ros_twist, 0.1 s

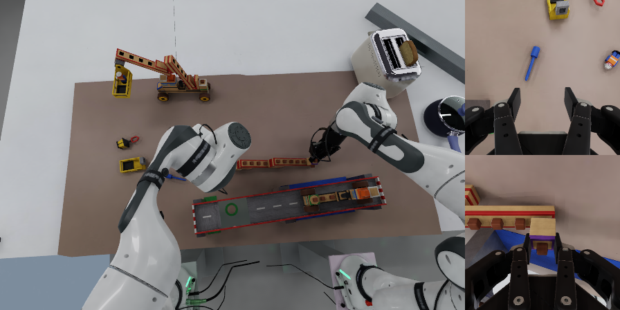R 493 -222 57, -50 30 -81, 1 -93 -36, 31. L 480 281 159, -1 50 -87, 100 2 0, 57. Camera 324 140 934, 23 -2 -97, -5 -100 1

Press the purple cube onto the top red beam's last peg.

right_twist: {linear: {x: -0.004, y: -0.001, z: -0.003}, angular: {x: 0.00, y: 0.00, z: 0.00}}
right_gripper: {position: 0.000}
left_twist: {linear: {x: 0.000, y: 0.000, z: 0.000}, angular: {x: 0.00, y: 0.00, z: 0.00}}
left_gripper: {position: 0.057}
